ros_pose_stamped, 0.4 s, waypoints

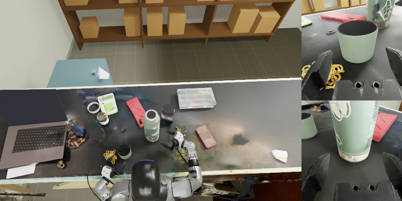R 325 -94 72, 46 88 -14, 89 -46 -1, 84. L 197 194 52, 87 -50 -3, -50 -87 1, 84. Camera -128 -16 1148, 57 0 -82, -3 -100 -2
right_pose: {position: {x: 0.3251, y: -0.0937, z: 0.0720}, orientation: {x: -0.649, y: -0.388, z: -0.558, w: 0.342}}
right_gripper: {position: 0.0840}
left_pose: {position: {x: 0.1975, y: 0.1940, z: 0.0524}, orientation: {x: 0.695, y: -0.183, z: 0.671, w: 0.182}}
left_gripper: {position: 0.0840}

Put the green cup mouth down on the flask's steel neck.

right_pose: {position: {x: 0.3251, y: -0.0939, z: 0.0716}, orientation: {x: -0.649, y: -0.388, z: -0.558, w: 0.342}}
left_pose: {position: {x: 0.2522, y: 0.1624, z: 0.0439}, orientation: {x: 0.695, y: -0.182, z: 0.671, w: 0.183}}
